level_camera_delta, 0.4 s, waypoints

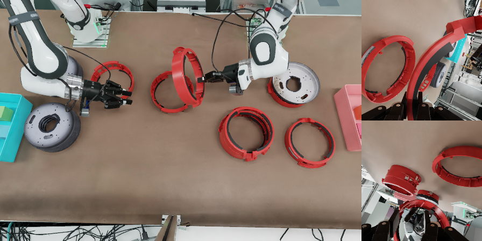R -206 797 371, 89 46 2, -17 31 94, 41. L 96 861 488, -88 47 4, -46 -84 -30, 17. Camera 1056, 0 95 33, 100 0 0

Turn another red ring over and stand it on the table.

R551474426539513447501 L405480486549484547483
